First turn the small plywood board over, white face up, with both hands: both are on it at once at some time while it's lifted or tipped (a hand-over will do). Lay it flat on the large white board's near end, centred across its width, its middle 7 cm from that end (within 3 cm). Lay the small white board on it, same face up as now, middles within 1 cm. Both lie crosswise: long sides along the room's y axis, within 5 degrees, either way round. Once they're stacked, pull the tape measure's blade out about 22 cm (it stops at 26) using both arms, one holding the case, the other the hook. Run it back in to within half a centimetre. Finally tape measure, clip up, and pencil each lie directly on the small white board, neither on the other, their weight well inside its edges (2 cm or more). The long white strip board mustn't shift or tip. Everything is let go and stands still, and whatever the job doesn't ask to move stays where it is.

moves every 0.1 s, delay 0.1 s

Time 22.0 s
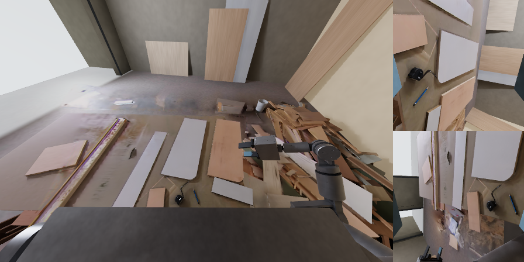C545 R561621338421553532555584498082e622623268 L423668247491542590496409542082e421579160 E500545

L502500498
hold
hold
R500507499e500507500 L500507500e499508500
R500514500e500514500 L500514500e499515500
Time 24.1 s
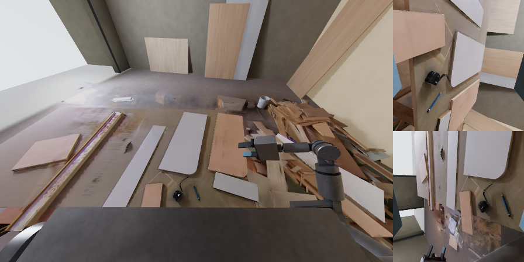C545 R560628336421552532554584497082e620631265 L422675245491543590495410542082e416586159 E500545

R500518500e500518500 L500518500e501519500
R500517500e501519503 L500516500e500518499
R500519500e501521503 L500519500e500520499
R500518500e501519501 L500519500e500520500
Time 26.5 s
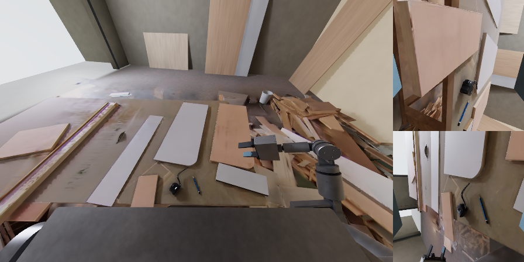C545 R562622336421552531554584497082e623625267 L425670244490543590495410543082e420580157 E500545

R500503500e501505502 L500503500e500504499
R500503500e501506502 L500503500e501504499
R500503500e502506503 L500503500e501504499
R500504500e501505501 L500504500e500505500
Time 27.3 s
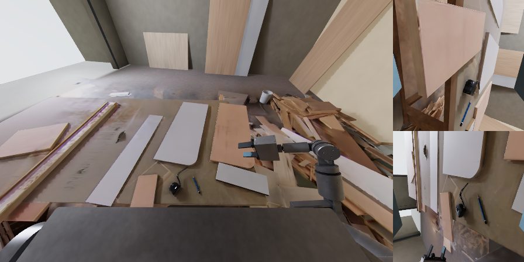C545 R563620339421552531554584497082e624623269 L426668247491543590495410543082e421578161 E500545

R500504500e501506503 L500503500e501504499
R500503500e502506503 L500503500e501504499
R500502500e502506504 L500502500e500504498
R501503500e501504501 L500503499e500504500
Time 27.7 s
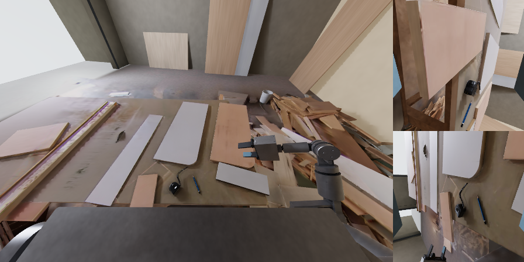C545 R563620340421552531554584497082e624623269 L426668247490543590495410543082e421579161 E500545

Re500501500 Le501502500
Re500501501 Le501502500
Re500501501 Le500502500
Re500501501 Le500502500
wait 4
L501505502502500501500
L501510503504501501500
L503519506506501501495e484535510
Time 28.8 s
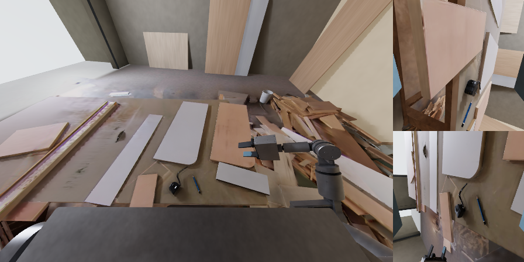C545 R561620337420552531554584498082e622623268 L425670245490540591495409540082e418584160 E500545

L504527508508500502495e483548518
L505529513510501502492
L505529515510501502493
L502520520506501501487
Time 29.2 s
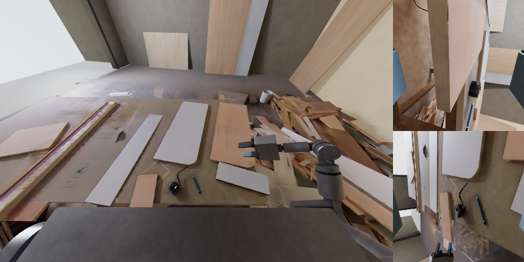C545 R561621337420552531554584498082e622623268 L426681249489527596498404527073e414600167 E500545

L501513522502501500489e492521514
L498507521501500500486e490514510
L498505521500500500489
L498502516500500500460
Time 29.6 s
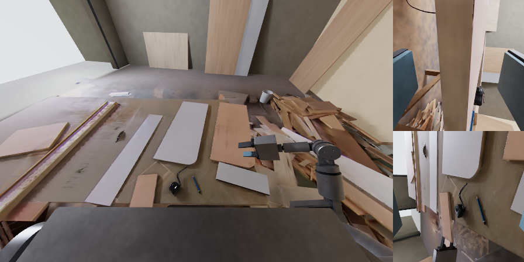C545 R561621337420552531554584498082e622623268 L425685258490526596498403526055e412609173 E500545

L499501510501500500460
L499501505501500500461
L499501502500500500476e490504502
L500501500499500500476e489504502
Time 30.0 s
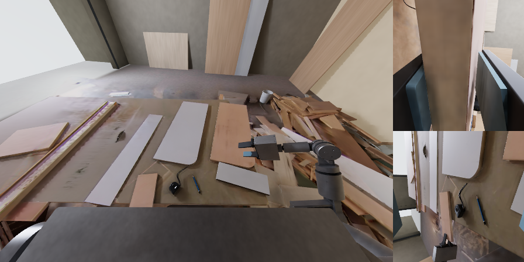C545 R561620337420552531554584498082e622623268 L425685261489524596499403524025e411610174 E500545

L501501500500500500477
hold
hold
hold
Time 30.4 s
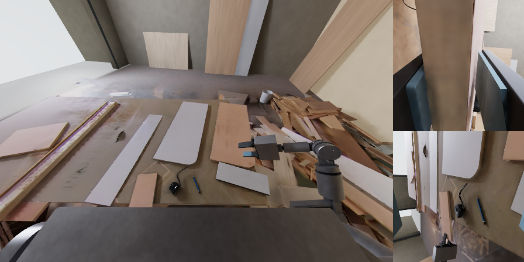C545 R561620337420552531554584498082e622623268 L425685261489524596499403524024e409611175 E500545

hold
hold
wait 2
L500495500
L500490500502500500490
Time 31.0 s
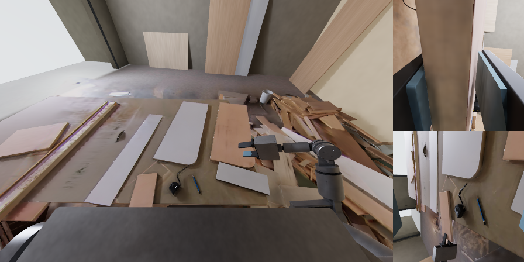C545 R561620337420552531554584498082e622623268 L425684261489524596499403524024e409610174 E500545

L500479499504500500490
L500469500505500500478
R500501500 L502462503507501502480
L505458507509503503482e488490491
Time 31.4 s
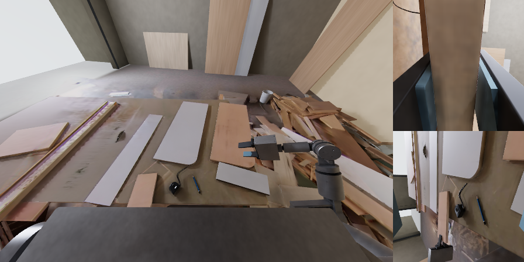C545 R561621337420552531554584498082e622623268 L425672262489517598500401517017e406606171 E500545

R500501500 L511459517511513514484e477497497
L518461526512521525484
R500502500 L518470527512520529484
L517477527512518531490
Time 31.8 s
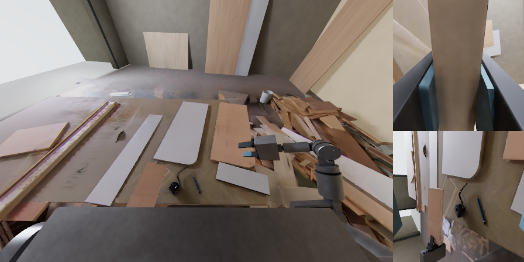C545 R561621337420552531554584498082e622623268 L433656270513502599533406497017e398605170 E500545

L517483527511517532490
L516487525511516532490
L515488525514515532490
R499501500 L515488525516514531490
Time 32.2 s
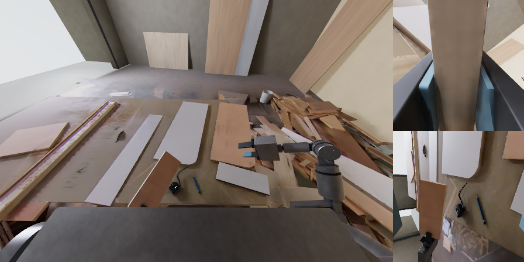C545 R561621337420552530554584498082e622623267 L441651282539498592570436469017e391609174 E500545

R499502500 L516489526518514530490
L516489526519515529490
R498501500 L516491526522514527490
R497501500 L516493525524514526490
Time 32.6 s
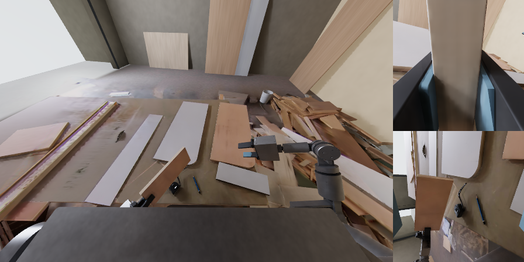C545 R561621337421552531554584497082e622623267 L448647293560496580578485440017e382616186 E500545

R497501499 L516496525525514525490
R496502499 L517497526527515524490
R495502499 L517499526528514522490
R494502499 L517498526530514520490
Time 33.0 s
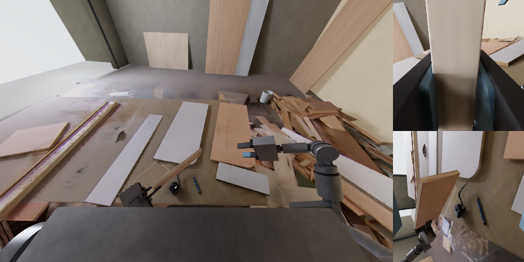C545 R559622337421552531555584498082e621624267 L456647305581494559555546430017e373625210 E500545

R491502499 L517498526531514518490
R489502498 L516499526532514517490
R484503497 L516498527533513514490
R478503496 L516497528534513511490
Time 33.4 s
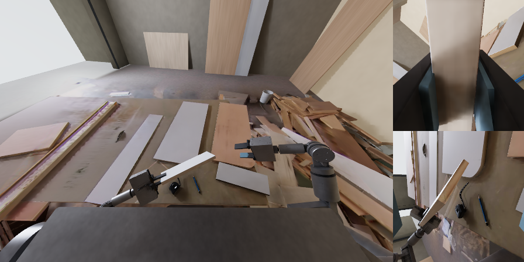C545 R554622336421553531555584498082e618625267 L462647315592492539528582451017e371629232 E500545

R476503495 L515499524530512509490
R476503495 L513498522527510507490
R482503496 L509499515519507504490
R489502497 L506499509511504502490
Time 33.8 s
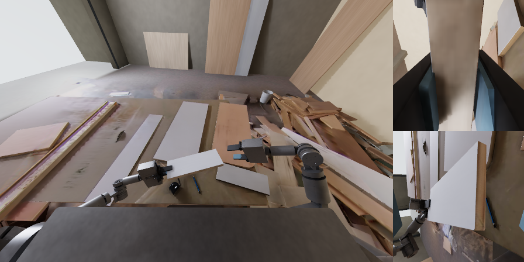C545 R545623334421553531555584498082e613627266 L467646323597491521513598483017e375629252 E500545

R495501499 L503499504505502501490
hold
hold
hold
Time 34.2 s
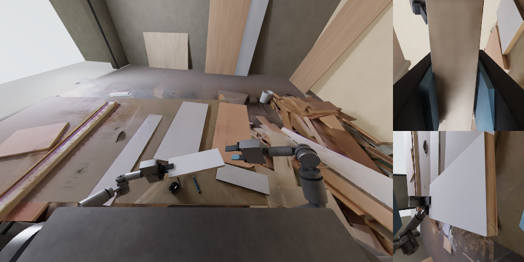C545 R544623334421552531554584498082e611628265 L468646324598491518511599488017e376629256 E500545

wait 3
R499504500499501503500
R499508500499501506500
R498517499498501513495
R497524498497502519495
R496527499496503523494
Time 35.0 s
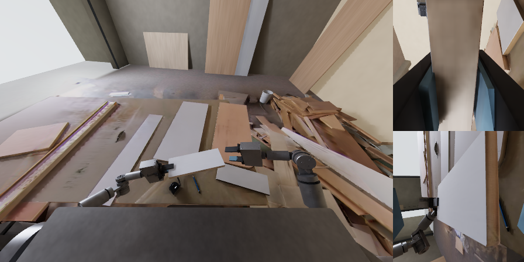C545 R543629334412537531537593495078e609631257 L468646324598491518511599488017e376629256 E500545

R494529499495503526500
R490522502497502516489
R485515504498502506490
R481507506499501502486
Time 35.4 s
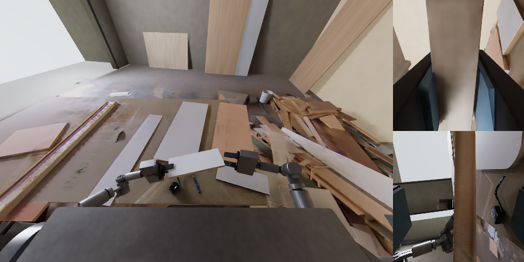C545 R538638335407515534512599490066e602634249 L468646324598491518511599488017e376629256 E500545

R479503507500500501489
R482502506500499501460
R485501504500499500460
R493501503500500500460
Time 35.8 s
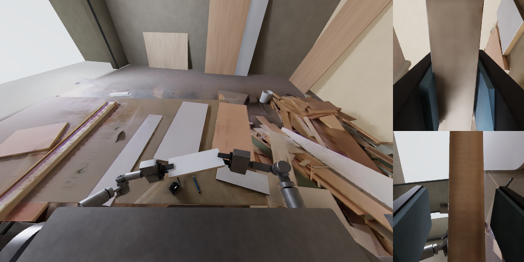C545 R531639337407515533512599489023e598634251 L468646324598491518512599488017e376629256 E500545

R499501501500500500477
R500500500500500500484e508500500
R500500500500500500484e509500499
R501502500500500499484
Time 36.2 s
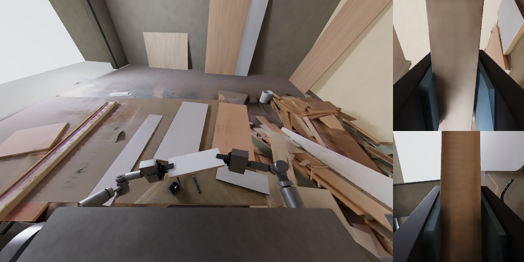C545 R530640338407515533512599489017e599634251 L468646324598491518512599488017e376629256 E500545

hold
hold
hold
hold
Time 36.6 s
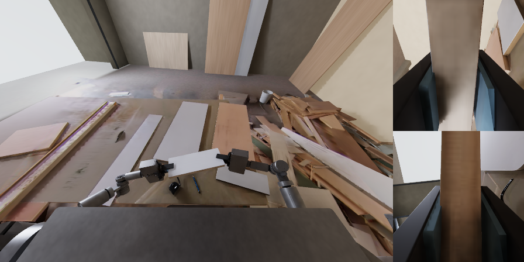C545 R530640338407515533512599488017e599634251 L468646324598491518512599488017e376629256 E500545

hold
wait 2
L498501499500500500519
L496501499500500500519
R499500500 L479503497500500500536
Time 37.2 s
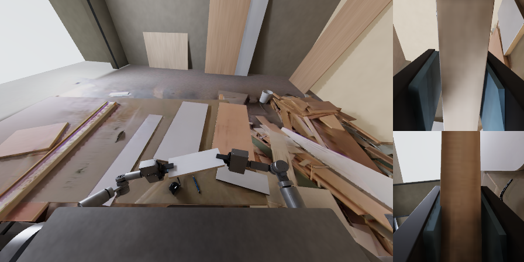C545 R530640337407516533513599490017e599634252 L468645324598490518512599488035e374628255 E500545

R498500501 L464505494500500500524
R492503505 L457505499499495500526
R486505509500502500490 L454503504498491500516
R475508517502506497490 L458500514495481498507
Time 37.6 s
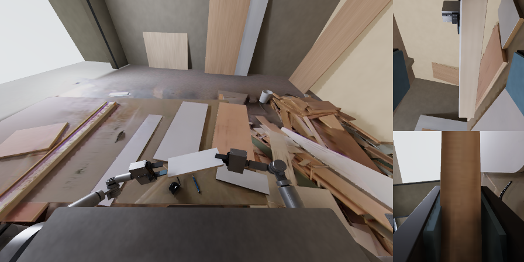C545 R527641340407516534513599489017e596634253 L450646323596489524514598488075e370627248 E500545

R465512523504510495490e482500501 L463496525493471497500
R456513526504511495490e479498504 L465495526492469496500
R451517527504510494490 L466495527492469495500
R450514529504510494490 L467495528492469495505
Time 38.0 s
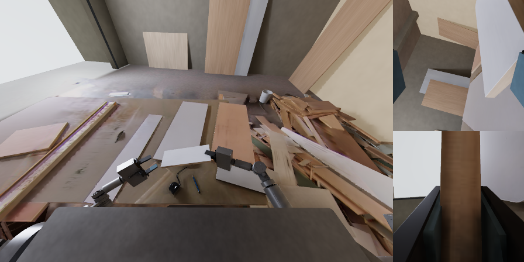C545 R510648352416521551521598493017e586632255 L434643336575490566525596487076e374630230 E500545

R450514529503510494490 L468495527492469496505
R456514525503509496490e471488518 L470495528490472491500
R464516522503508496490e479487519 L473497528488475486500
R480520512502504497490 L476499528485480483500
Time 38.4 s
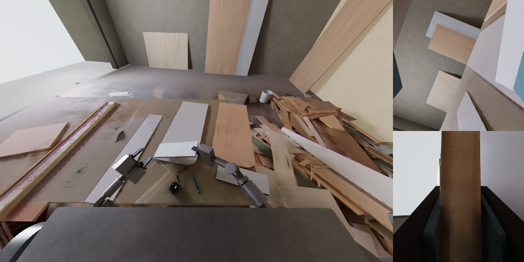C545 R492656364427526564529596494017e573628261 L420642348538496592542590486081e390634220 E500545

R492519503 L478499528483483479500
R497514500500499499514 L481500528484483478500
R500508501e512498511 L483500527484483478500
R499506501499500493512e497499500 L486502524482484478500
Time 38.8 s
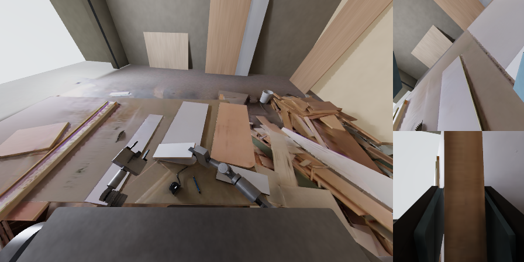C545 R489661364427525564527596494030e571625265 L411643360513514598573566481081e401636227 E500545

R499507500499499487500 L491501522483486478500
R497504500498500487515 L494504519480489479500
R497503500498501488514 L496503518477491480500
R497507500499500487517 L498502516478492481500
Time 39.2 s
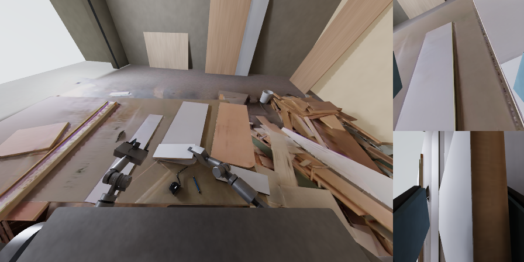C545 R489664365435543563547587490052e568624266 L408646369504547588594527481081e405634247 E500545

R497509500498499487512 L501502515478492480500e488489557
R497511501498499486515 L502505512477492480500e487484557
R497512501498500486512 L503503513478492480500
R499511500499500487513 L506503511478492480500
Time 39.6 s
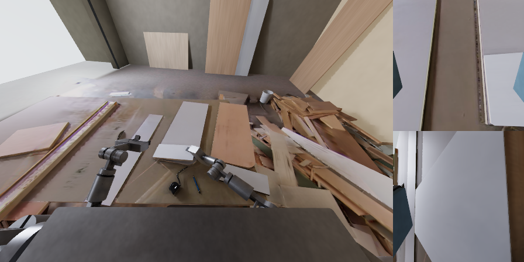C545 R489669365444556561563577486072e567621269 L409648373512571570599495488081e401629267 E500545

R500510500499499489509 L507503509478494481500
R505506500499499494500 L513504506483509482500
R509501500 L515504504490522483500
R511502498e519505504 L514506500493523484500
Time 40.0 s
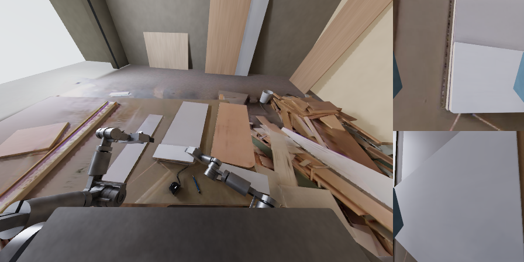C545 R490671365449562560570570486080e568619273 L416651375541579545591464480081e397617285 E500545

R511501498e522504506 L516506498493522486500
R513501499 L513506498494517490500
R513500499 L509503498495511492500
R509488497 L505501499497506496500
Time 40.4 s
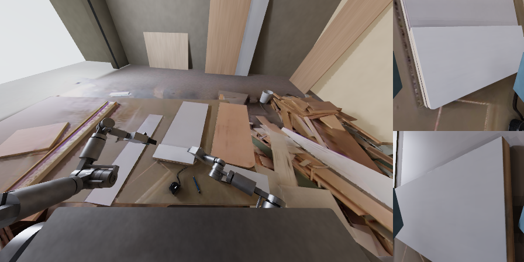C545 R495670364449561560569571487081e575621275 L422653373565573523575446461081e388607294 E500545

R510479498
R505476496501492492500e521489524
R500475494501485484500e519477539
R500477497502485483500
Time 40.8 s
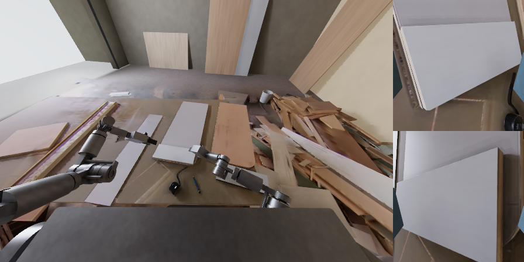C545 R497660361451569553581559497081e581617282 L423653373565573522574445460081e387604296 E500545

R499479498502486486500
R498486498501490491500
R498490500501495495500
R499496499501497497500
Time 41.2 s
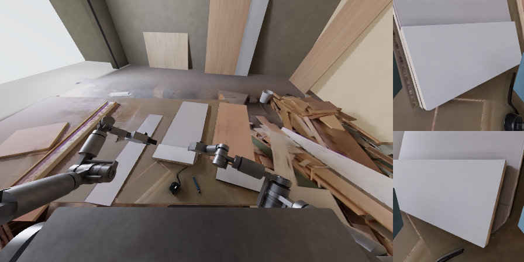C545 R497655360454575548587549507081e582610290 L423653373565573522574445460081e387604296 E500545

Re503496505
Re503497504
hold
hold
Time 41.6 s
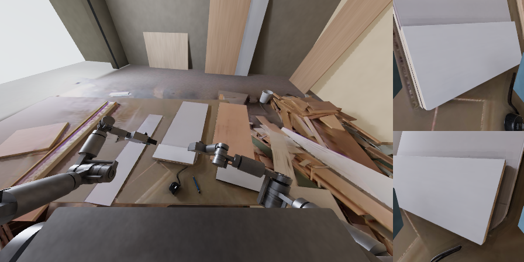C545 R496654360454575547587548509081e583609292 L423653373565573522574445460081e388605296 E500545

hold
R507501497 L507501498500500499500
R513501494 L514501495
R528501489500501500500 L528500490501502499500
R540501484 L541500486502503498500
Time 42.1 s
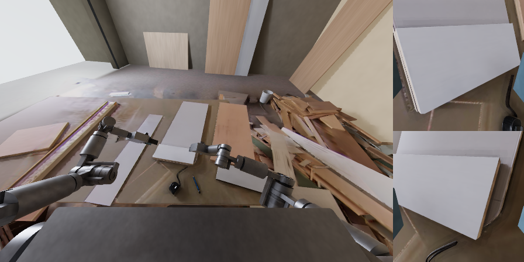C545 R502654357453575548587548510081e590612289 L428653372566572523573445460081e391608293 E500545

R549500479500502500500 L550501482502503497500
R557501476 L557501479501503497500
R559503475499502500500 L559501478501503497500
R561503477 L559501478502503497500
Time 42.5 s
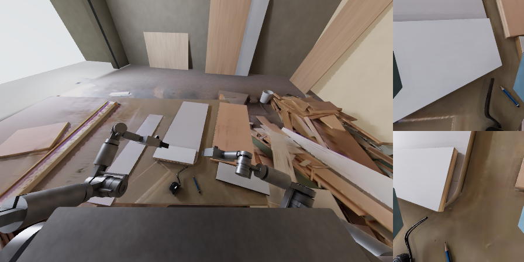C545 R526653347455575549587549507081e610617280 L452653364570569521569444455081e403616287 E500545

R560504477500502500500 L559501479502503497500
R561505477500503499500e546505459 L559502479502503497500e518512484
R559506475e543502456 L559504478502503497500e512511485
R557507475500502500500 L558506477502504498500
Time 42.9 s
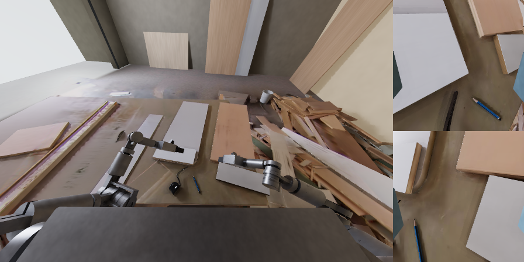C545 R551654337456575550588548505081e631618264 L477654355573565521565443450081e415621280 E500545

R560510475 L558507477501503498500
R561510475499502499500 L558506478501503497500e517504491
R560510475 L558508478501504497500e511503494
R559511475499502499500 L557510478502504498500
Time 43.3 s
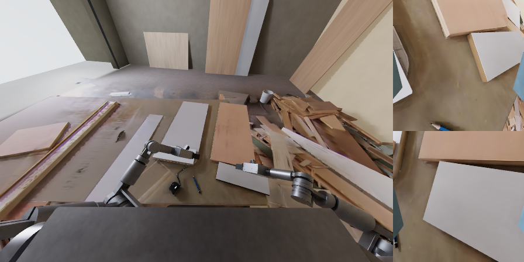C545 R576657327457574551587549502081e650610245 L502656347576562519561442446081e424623275 E500545

R561513474499503499500e532467452 L557509479502503497500
R560513474e528462455 L558508478502503497500e516496500
R552513475499502499500 L551509480501503498500e505494509
R548510479 L544509481501503499500
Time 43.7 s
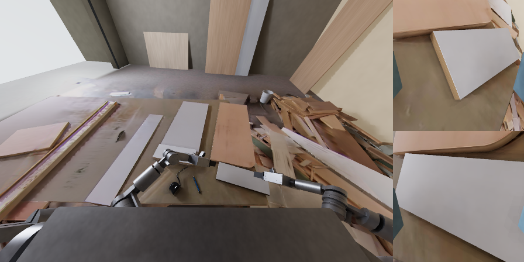C545 R601661317459574553587549499081e662595228 L527660337580558517555441441081e431621274 E500545

R532508484 L531506488
R521506490 L519504493501502500500e500494511
R510502496 L508502497
R503502499
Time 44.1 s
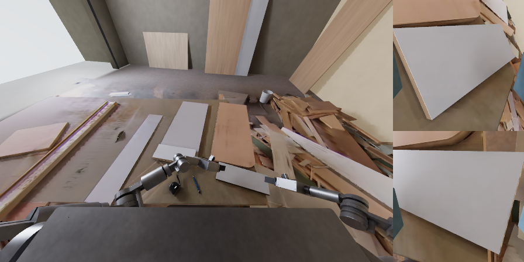C545 R611663313460575552588548499081e667585223 L537661334581557516554441439081e433619278 E500545

R499501500
hold
hold
hold
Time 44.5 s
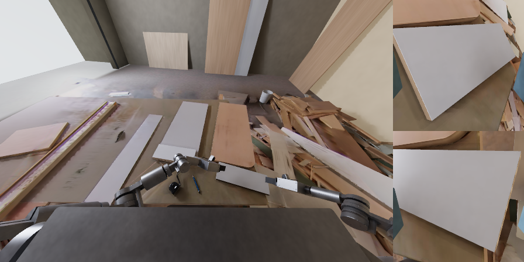C545 R610663313460575552588548499081e667585223 L537661334581557516554441439081e432618278 E500545

hold
R500503500 L501503500
R500505500 L502505500
R499512501 L504513499
R499519503 L506520499e499495509
R498525504 L507525499e502492511
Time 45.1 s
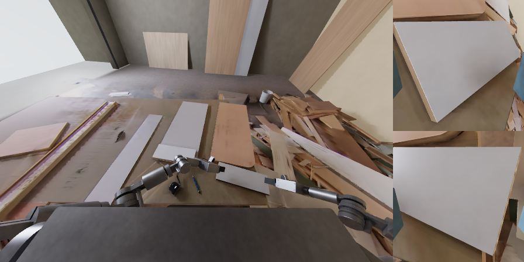C545 R610668313460575552588548499081e666588224 L539666334581557516554441440081e433617280 E500545

R497528504 L509528499
R495521503 L507522500
R495514502 L503517499
R494507502 L506508497
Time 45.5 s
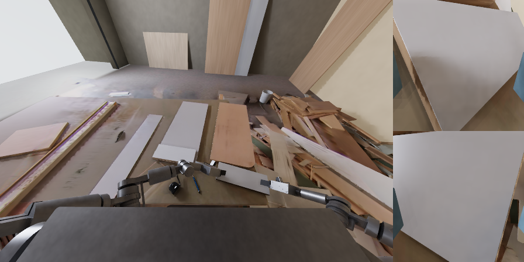C545 R609677314460575552588548498081e663595225 L541676333581557516554441441081e435612286 E500545

R492501503 L507501499
R492500502 L507499498
R494500502 L505499498
R497499501 L503500499
